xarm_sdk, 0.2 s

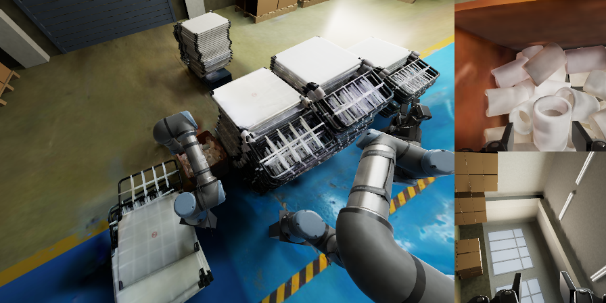R 452 -609 1111, 93 -18 32, -33 0 94, 43. L 563 580 343, -10 26 -96, 61 -74 -27, 61. Camera -116 -2 1587, 49 14 -86, 15 -99 -8
right.set_servo_cartesian([451.8, -608.7, 1111.2, 71.1, -3.6, 80.2])
right.set_gripper_position(413)
left.set_servo_cartesian([563.2, 580.4, 343.2, -164.4, -4.8, 38.1])
left.set_gripper_position(588)

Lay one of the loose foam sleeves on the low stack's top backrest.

right.set_servo_cartesian([451.9, -608.6, 1111.2, 71.1, -3.6, 80.3])
right.set_gripper_position(410)
left.set_servo_cartesian([566.3, 579.9, 307.8, -164.4, -4.8, 38.0])
left.set_gripper_position(589)
